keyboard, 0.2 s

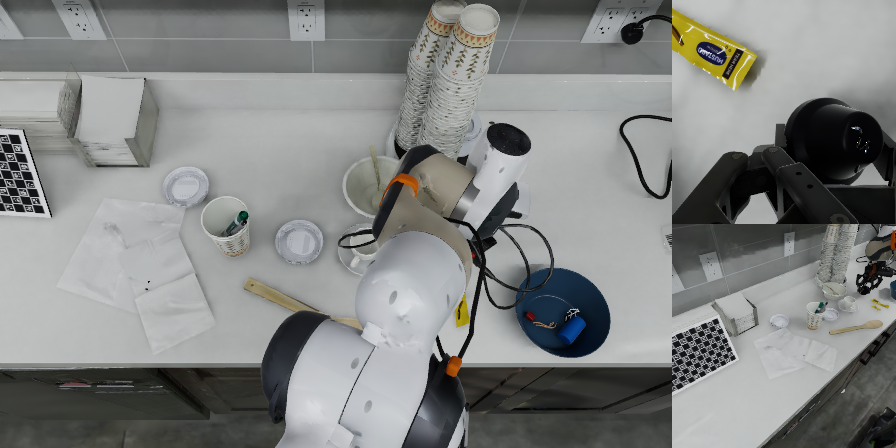R 252 1041 496, -4 100 -2, -58 0 81, 58. Camera 1075, 1 89 46, 100 -1 0

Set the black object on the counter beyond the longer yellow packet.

> f4 x39
